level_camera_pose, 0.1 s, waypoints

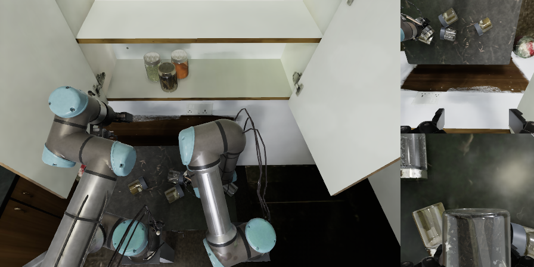R -25 1253 484, -3 99 13, -70 7 -71, 80. L -310 650 482, 0 88 47, -100 1 -2, 87. Camera 1432, 1 84 55, 100 -1 0
R494813371497599513430507429080 L423663370500588547400501498087

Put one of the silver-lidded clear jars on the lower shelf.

R495784377493595531424515436039
